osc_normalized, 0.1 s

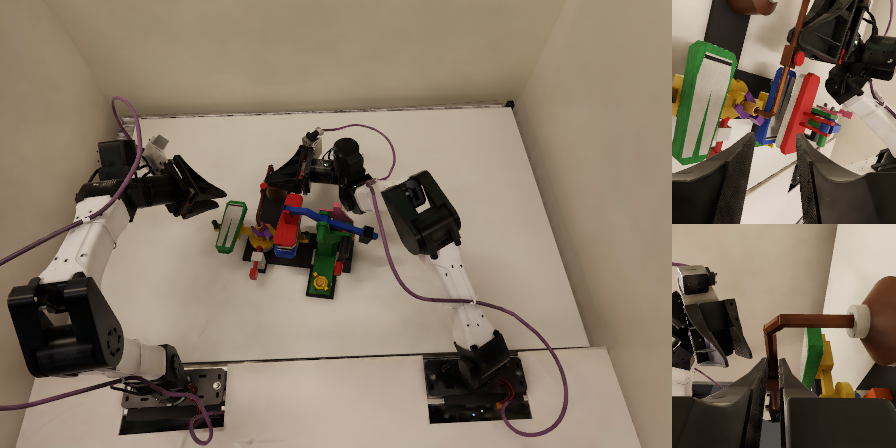R 435 112 133, 16 99 1, 1 1 -100, 8. L 344 216 198, 53 -62 -58, 18 -59 79, 33. Camera -169 -24 945, 51 -1 -86, -4 -100 -1

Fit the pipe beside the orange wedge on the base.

[0.000, 0.003, 0.002, -0.016, -0.002, 0.018, 1.00, 0.000, 0.000, 0.000, 0.000, 0.000, 0.000, 0.19]
